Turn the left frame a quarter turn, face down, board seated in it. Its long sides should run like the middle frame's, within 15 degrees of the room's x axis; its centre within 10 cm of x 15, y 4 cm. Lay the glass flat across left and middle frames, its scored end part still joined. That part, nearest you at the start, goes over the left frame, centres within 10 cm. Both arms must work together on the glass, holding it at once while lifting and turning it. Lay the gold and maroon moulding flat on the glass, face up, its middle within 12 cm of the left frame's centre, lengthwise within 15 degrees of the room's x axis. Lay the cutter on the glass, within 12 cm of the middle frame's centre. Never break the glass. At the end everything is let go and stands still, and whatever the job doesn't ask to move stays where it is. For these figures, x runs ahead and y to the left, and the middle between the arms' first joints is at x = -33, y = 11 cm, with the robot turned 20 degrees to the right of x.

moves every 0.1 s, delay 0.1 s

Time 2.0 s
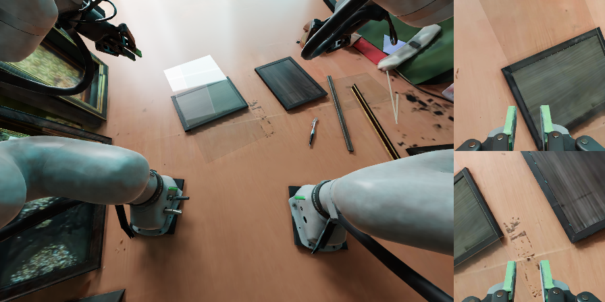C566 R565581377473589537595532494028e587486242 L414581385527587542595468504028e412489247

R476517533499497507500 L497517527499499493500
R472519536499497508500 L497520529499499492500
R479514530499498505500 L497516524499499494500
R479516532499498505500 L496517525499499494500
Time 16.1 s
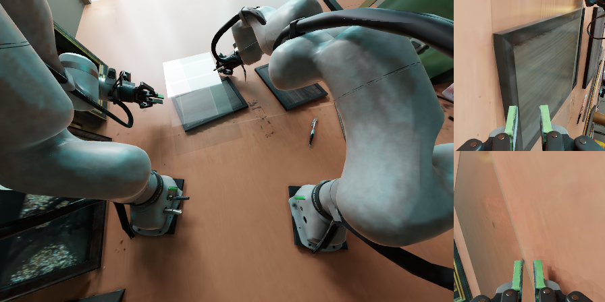C566 R478647453421557520555582486015e551558336 L415632381579555527550416522026e417499318

L513512447502500505500
L513514447502500505500
L511521455502500505500
L507525466503500505500
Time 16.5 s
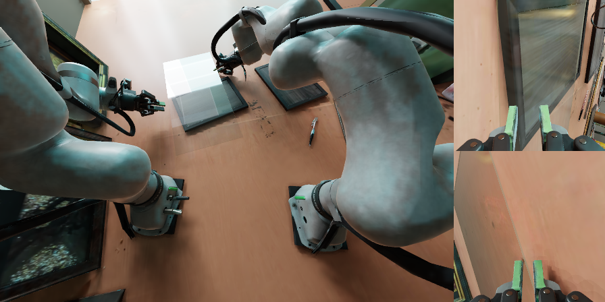C566 R478647453421557520556582485015e551557336 L419634371579555529550416523026e417496314

L504526475503500505500
L501528481502500505500
L500529484502501505500
L500529485502501505500
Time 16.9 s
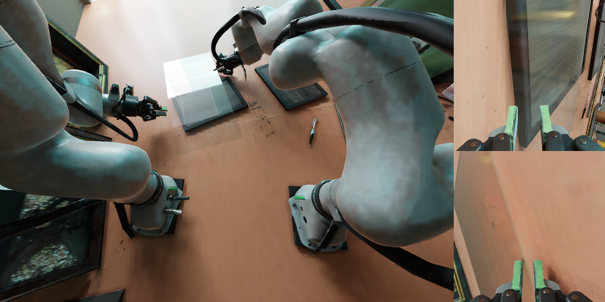C566 R478647453421557520556582485015e551557336 L420638367578555529550416522026e417497314

L499525486502501505500
L497523488502501504500
L496522489502501504500
L496520489502501504500
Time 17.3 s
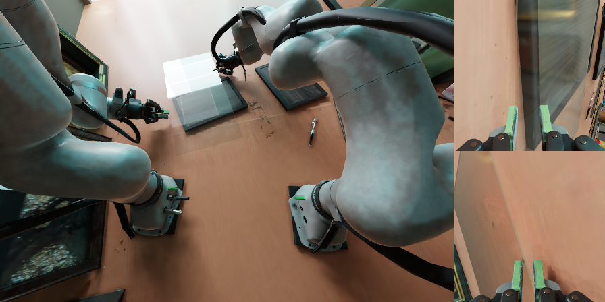C566 R478647453421558520556582485015e551557336 L421641366578555529551417522026e417499318

L496520489502501504500
L497520488502500504500
L497519488502500503500
L497517488502501503500
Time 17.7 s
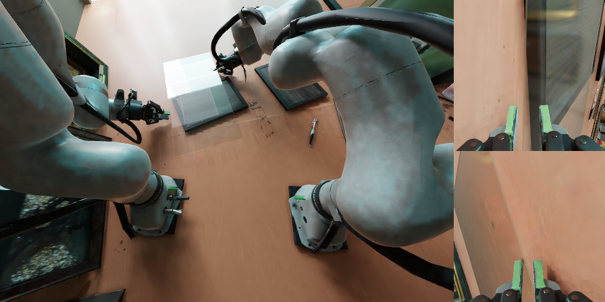C566 R478647453421558520556582485015e551557336 L421644366578556529551417523026e417500320

L497514488502501503500
L498512489503501503500
L498511489503501503500
L498511488503501503500
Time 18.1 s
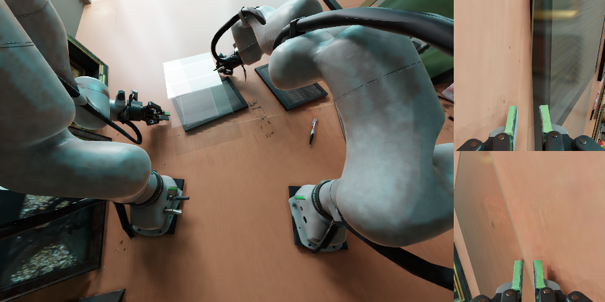C566 R478647453421558520556582485015e551557336 L420645366578556529551417523026e417501321

L499510488502501503500
L500507490
L500503494
L500503494
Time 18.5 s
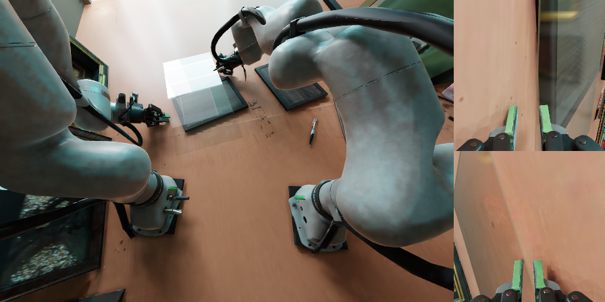C566 R478647453421558520556582485015e551557336 L420647365577556530552417521026e417502322

L500503494
L500503494
L500498494
L500492494
L505492498
L510492502
L515493507499499502500
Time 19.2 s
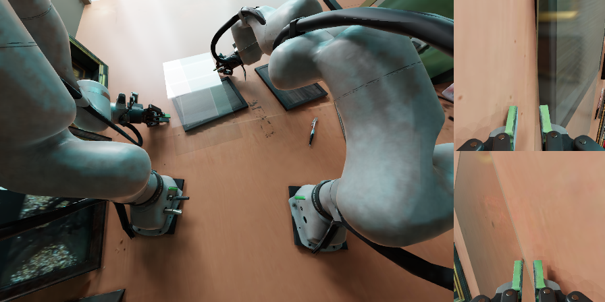C566 R478648453421558520556582486015e551557336 L420647364577556530552417520026e417502322

L519494511
L521497513
L522498513
L515498509
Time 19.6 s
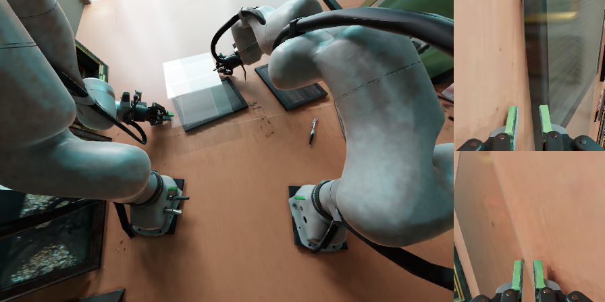C566 R478648453421558520556582486015e551557336 L425646367577556531552417519026e419502322

L509498505498499502500
L504498502498499502500
L502498501497499502500
R500499500 L501498501497499502474
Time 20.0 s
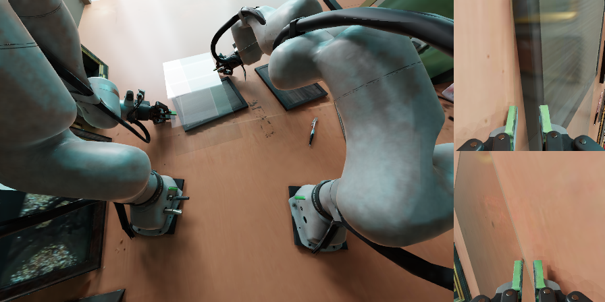C566 R478648453421558520556582486015e551557336 L428647369577556531552417519026e420502322

R500498500 L501498501497499502474
R500497500 L501497501498499501478
R500496500 L501495501498499500482
R499492500 L502491502499499500482
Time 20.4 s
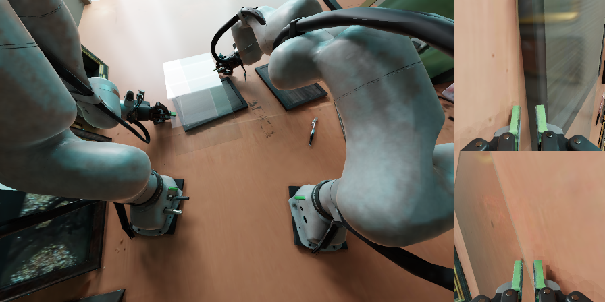C566 R478648453421558520556582485015e551557336 L427647368577557530553418520019e420502322

R498488499501500502490 L502487503499499499482
R498483498501500504490 L502482504500499497490
R498478498502500506490 L502477505501499495490
R499472498502500509490 L503470506502499492490
R499466498503500512490 L504464506504499488490
R501462498503499515490 L506459506506500485490
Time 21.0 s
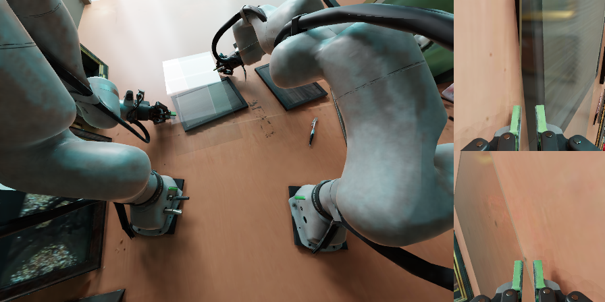C566 R478646453419555522553584486014e552556336 L427646368578555531551417520018e419501321

R502460497504499517490 L507457506507500483490
R505460498504498519487 L509457507507500482484
R507459498504498520488 L510458509508501482485
R510459499505498520489 L512459510509501482486
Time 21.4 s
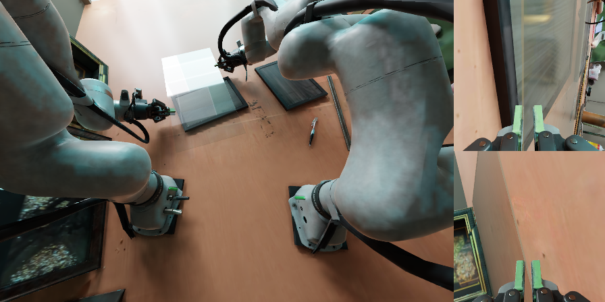C566 R480640454413543524542590489010e556553337 L430638369584543534539410517013e416501321

R512459500505498520490 L514462510509502482488
R515460501505498520491 L517465511510502482489
R516460502506498520492 L519467511510502482490
R518461504506498520493 L520470511510501482491
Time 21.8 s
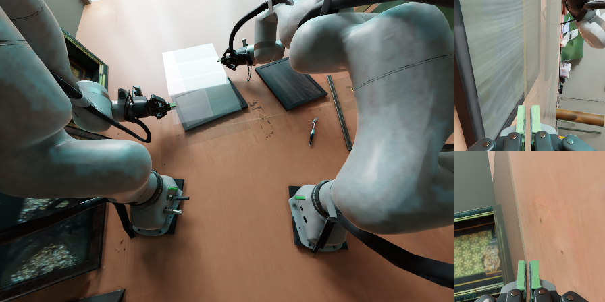C566 R485633455407527525526596492007e563552339 L434630370589527536524404512008e414502321

R520462506506499520494 L520472512509501483492
R517468506505499517494 L517477512508501485493
R512474506504499514495 L512481511507500488494
R508478505504499511496 L507484510506500491495
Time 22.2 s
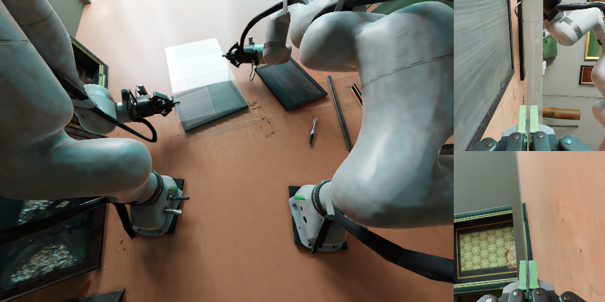C566 R491627456404513525512599495004e570553340 L441624371592512537510401506005e413504323

R505479505505499510496 L505485509506500492495
R505478506505499510496 L504484509505500492496
R505478507505499510496 L504484509505500492496
R504479507504499509496 L503485509505500493496
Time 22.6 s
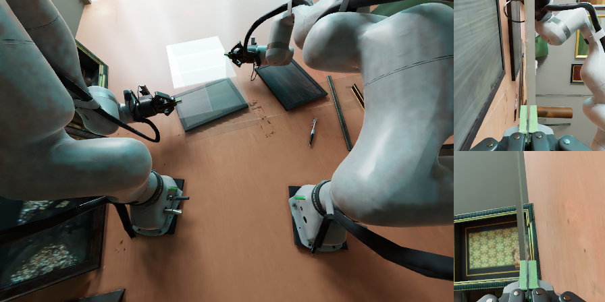C566 R493625456404509526508600496004e572554340 L443623372593507537505400504004e412506325

R502481506504499508496 L501487509504500494497
R501483506504499507497 L500488508504500495497
R500483505503499507497 L499488508504499496497
R500483505503499507497 L499487507504499496497
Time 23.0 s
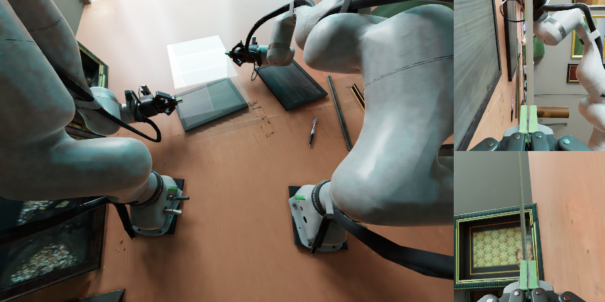C566 R494624456404507526506600497003e573554341 L444622372593505537504400504003e412506326

R500483505503499507497 L499487507504499496497
R500487504503499505497 L499489507504500496497
R501493503502499504497 L499492505503500497497
R500498501 L499495503
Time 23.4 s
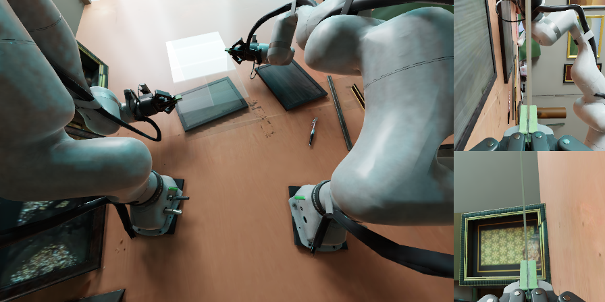C566 R494620458403501525501600499003e574556341 L444620373593502537501400501003e412507326

L500497501
R499503499
R499502499
hold
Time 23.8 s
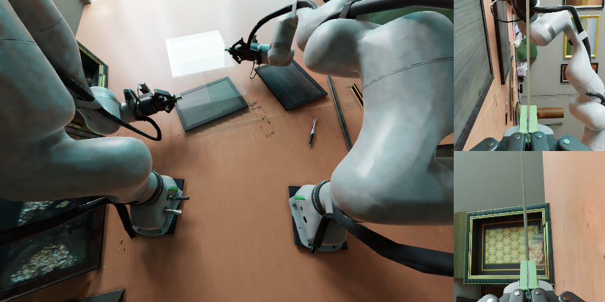C566 R494620458403499525499600500003e574557341 L444620374593500537500400500003e411507326

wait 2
R513501493500502498497 L503499502500502500497
R527501488500504498497 L507499505500504500497
R540501482500506498497 L509499507500507500497
R548499477499508499497 L511500508499508500497
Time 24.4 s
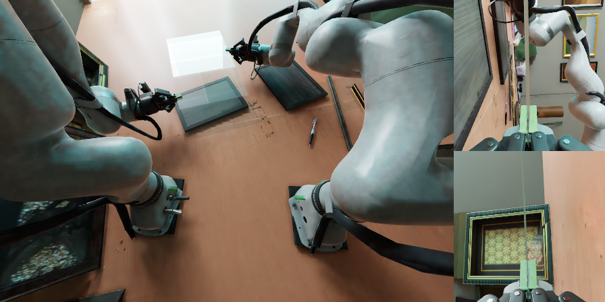C566 R497621458404499526499600501003e576556341 L445619375593499536500400499003e411507327

R538496478499506499497 L507501505498507501497
R539495475499506498497 L506502504498507501497
R540495472498507498497 L505501505497507501497
R540496471498507498497 L504501506497507501497
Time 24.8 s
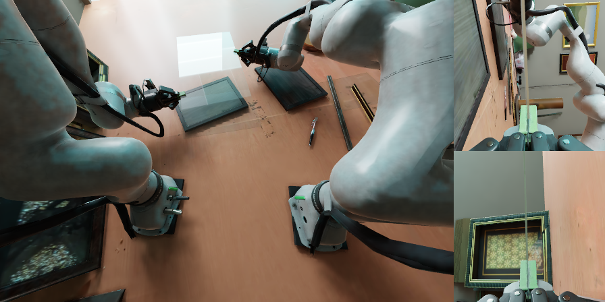C566 R508621455405498532498600502003e582549340 L449619377595499530499400498003e413508328

R544496468498508498497 L506501508497508501497
R547496466498508498497 L507502510497508501497
R549496464498508498497 L509502511497508501497
R538496469498506498497 L505502508497506501497
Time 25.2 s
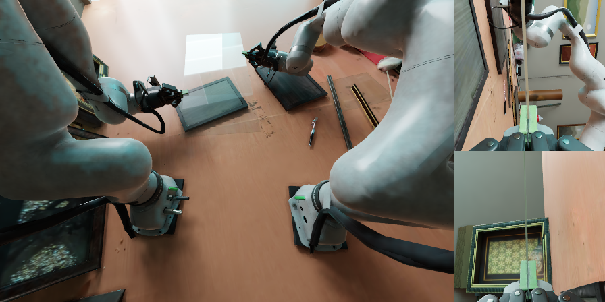C566 R519621450408498539498600502003e587540337 L452619379597499523499400498003e414509329

R537496467498506498497 L506502509497507501497
R538496466498507498497 L507502510497507501497
R542497463498508498497 L509502512497508501497
R533496468498506498497 L506502509497507501497
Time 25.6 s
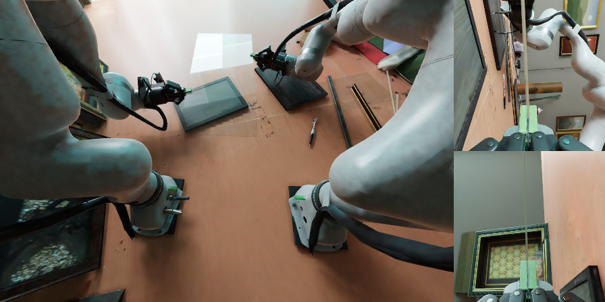C566 R530621444411498545498600502003e593534334 L455619382599499517499400498003e415511331

R535496465498506498497 L508502510497507501497
R536496463498506498497 L509502511497507501497
R540496460498507498497 L512502513497508501497
R532496466498506498497 L509503511497507501497
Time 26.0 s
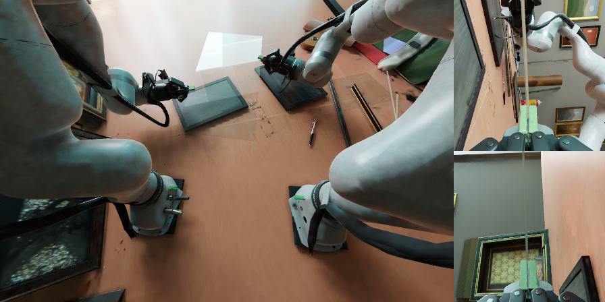C566 R540621439414497550498600502003e597529330 L459619385599499511499400497003e417513333

R533496464498506498497 L511503512497507501497
R534496462498507497497 L513503513497508501497
R537496459498508497497 L515503515497509501497
R529496465498506498497 L511503512497507501497
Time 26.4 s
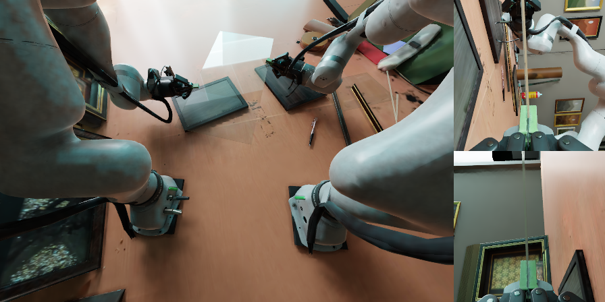C566 R550621432417497556498600502003e601524327 L464619388600499504499400497003e418515335

R530496462498506498497 L514503514497507501497
R531496460498507498497 L516503515497508501497
R535496457497508498497 L519503517497509502497
R526496463497506498497 L514503514497507502497
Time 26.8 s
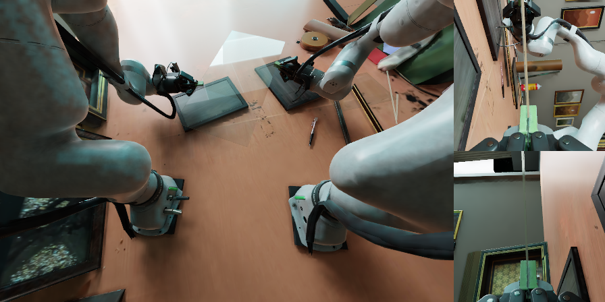C566 R560621425421497561498600502003e604520323 L469619392600499497499400497003e420517337

R527495461498506498497 L517503515497507502497
R527495459498507498497 L519503516497508501497
R531496455498508498497 L523504519497509502497
R523496462498506498497 L517504516497507502497
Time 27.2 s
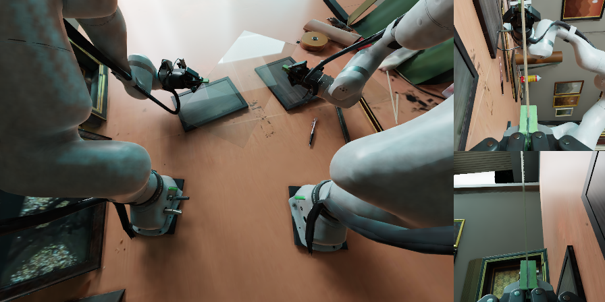C566 R569621418426498567499600502003e607516319 L475618395599499490499400497003e423520339

R524495460498506498497 L521505517497507502497
R525495458498507498497 L523505519497508502497
R528495454498508498497 L528505521497509502497
R520495461498506499497 L522505517497507502497
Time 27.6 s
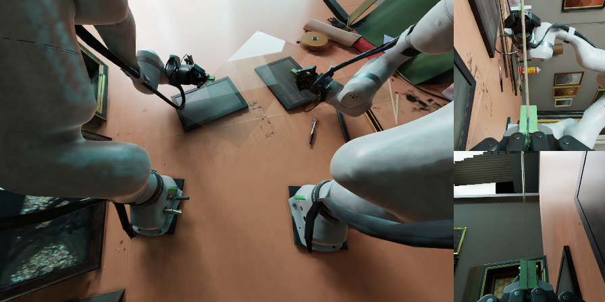C566 R578621410430498572499600502003e609513315 L482618399598499482499400497003e425523341

R521495459497507499497 L525506518497508502497
R521495457497507499497 L528506520497508502497
R524495453498508499497 L533506523497509502497
R516494460498506499497 L526506519497507502497
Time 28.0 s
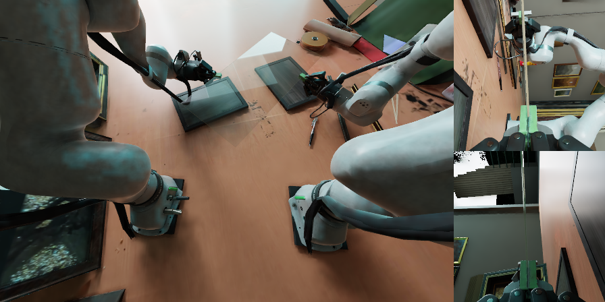C566 R586621402436498577499600502003e611510310 L490618404597499475499400497003e428528344

R516495458498507499497 L530506519497508502497
R516495456498507499497 L534507520497509502497
R519494453498508499497 L539507522497510502497
R520494451498509499497 L545507523497511502497
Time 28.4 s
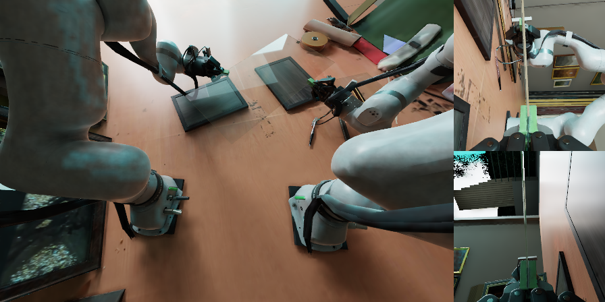C566 R594621393443498582499600502003e614508306 L500618408595500467499400497003e431534346

R519494450498509499497 L547508523497511502497
R514494454498507499497 L543508522497510502497
R510495456497506499497 L542510521497509502497
R508495457496506498497 L542511522498509503497
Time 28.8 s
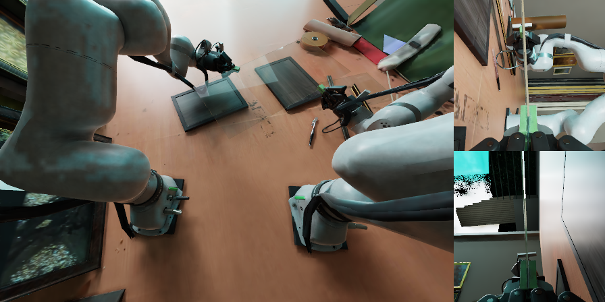C566 R603621383452498588499600502003e616506302 L513617413591500458499400498003e436544349

R502499465493503497497 L534514520500507507497
R498501472491501496497 L526517518502505511497
R494505481489499494497 L517522514504503515497
R491508488486498493497 L511527512506501518497
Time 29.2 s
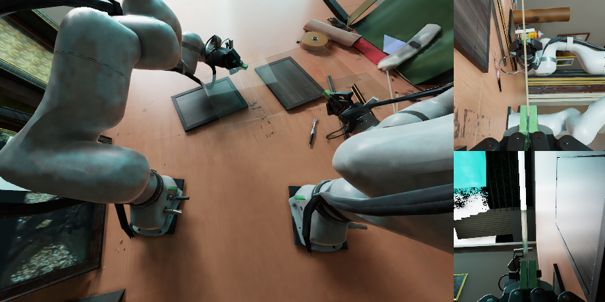C566 R608622376458502591500600498003e616504298 L521618417588503452501400496003e439554351

R492511493484498492497 L509531512508500521497
R493513497483498492496 L508533512509499523497
R494514499482498492496 L509534512510499525497
R495512502483499492495 L508538513511498528496
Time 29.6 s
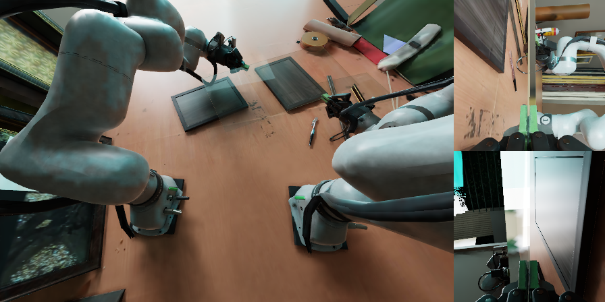C566 R608628376458515590507599486005e613501297 L523621419586514451511401490004e442554350

R496512504483499492494 L508540513511498529495
R496511505483499492494 L508540512511498529494
R495511506484499493493 L507540511511498528492
R495510506484498493492 L506540510511498528490
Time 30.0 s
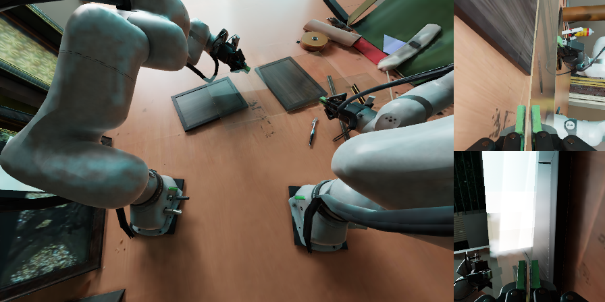C566 R610634377460532586513595471008e609499297 L525627422582534454528406481011e446551349

R494510506485498493492 L506540508511498527489
R494511506485498492492 L505539507511498527487
R493511505486499493491 L504539506511497526485
R492511504487499493491 L503537504510497524484
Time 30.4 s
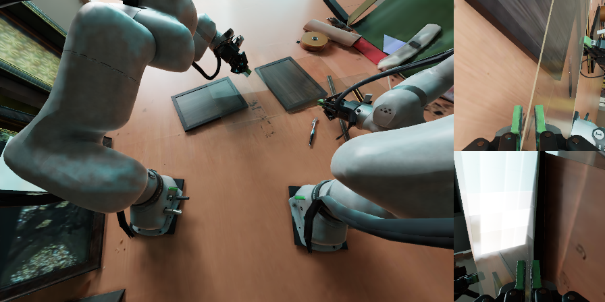C566 R611640379462545581519589459009e606499299 L526634424574552458543414472017e451550347

R491506502490499495491 L502530502508497519482
R490505501492498497490 L501526501506497516481
R489504501494498498490 L501524501505497514480
R489505501494498498490 L501524501504497514479
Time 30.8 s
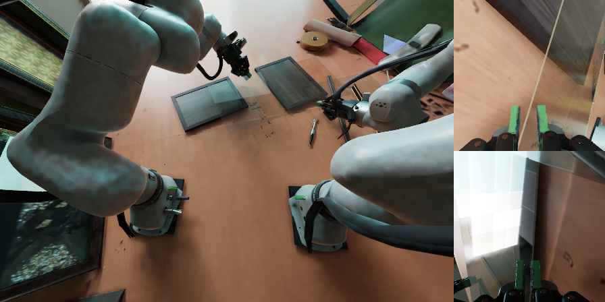C566 R612644379465553577523585452010e604499300 L527640425569561461552421467021e455549346

R489504501495498498490 L501522501504497513479
R489503500495498498490 L501522501504497512490
R489503500496498498490 L501523502503497511490
R490502500496499499490 L501524502503497511490
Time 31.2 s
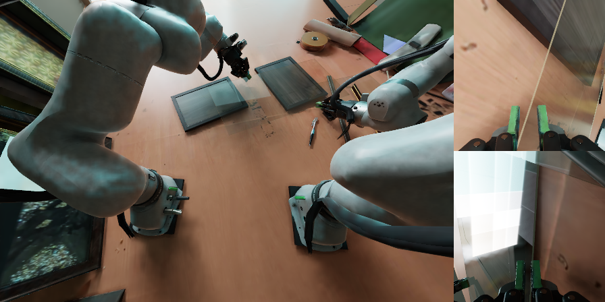C566 R612645379465555576523584450010e604500301 L526642425567564462554423466022e456548345

R490501500497499499490 L501523502503497510490
R490500500497499498490 L502521503503497510490
R490499500497499498490 L502520503503497510490
R490499500497499498490 L502520503503497510490
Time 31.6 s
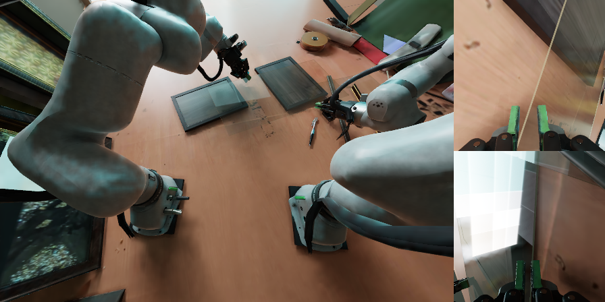C566 R612646379465555575523583450010e604500302 L526643425567564462555423466022e456549345

R490499500497499498490 L502520503503497510490
R490499500497499498490 L502520503503497510490
R490499500497498498490 L502520503503497510490
R490499500497498498490 L502520503503497510490
R493501500497498499490 L502522502503497510490
R495504500497498499490 L501524502503497510490
R497505500497498499490 L501526501503497510490
R498506499497498499490 L501528501503497510490
R497505498497498499490 L500525501503498509490
R496504497497498499490 L500522501503498509490
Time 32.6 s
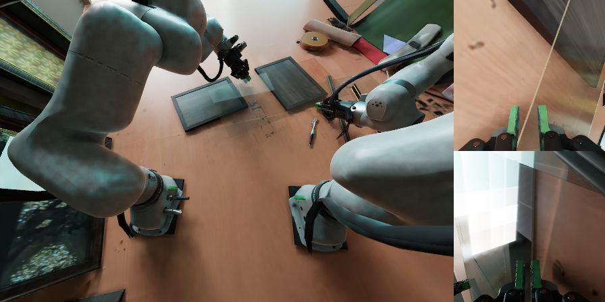C566 R613647380465555575523583450010e605501302 L526644425566565462555424466022e456549345

R496503496497498499490 L500516501503498509514
R496503496497498499490 L500511501503498509509
R496503496497498499490 L498508502503498509509
R496502496497499499490 L495503503503498508505
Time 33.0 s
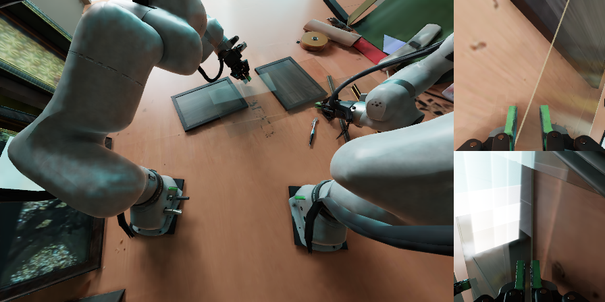C566 R612647380465555575524583450010e605501303 L526645425566566463556425466029e456549345

R497501496497499499514 L489499506502498507500
R498500495497499499510 L484497509502498507500
R500498494497499499510 L480490511501498506500
R502497492497500499508 L477484512501498506500
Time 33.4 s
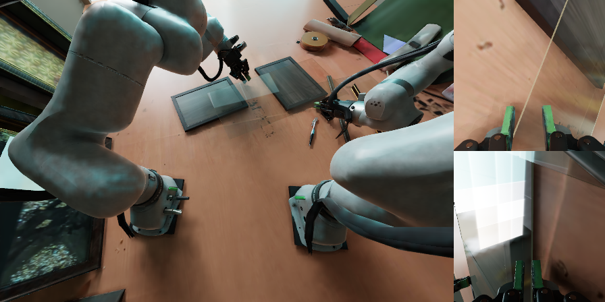C566 R611647381463556575525583450016e604501303 L525645426565567464558426465032e456548345

R508495486497502499500 L470476509501497507500
R513494480497503499500 L464473506501496509500
R513495479497503499500 L468484502500496509500
R514494477497503499500 L461492492500493512508
